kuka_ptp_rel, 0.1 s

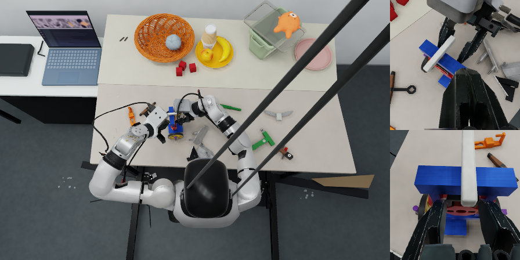R joints -82 -12 41 41 21 26 67, 319 114 115, -11 77 -63, 99 13 -1, 31. L joints -126 105 -95 -27 -99 52 -18, 269 138 193, 52 -53 -67, -72 -69 0, 0. Camera -37 39 1046, 31 0 -95, 1 -100 1

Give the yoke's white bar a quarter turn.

R: PTP_REL {A1 0.43, A2 -0.15, A3 0.05, A4 -0.16, A5 -0.15, A6 -0.07, A7 0.04}
R: GRIP(45.7)
L: PTP_REL {A1 -0.08, A2 0.05, A3 0.04, A4 -0.07, A5 -0.25, A6 0.13, A7 0.28}
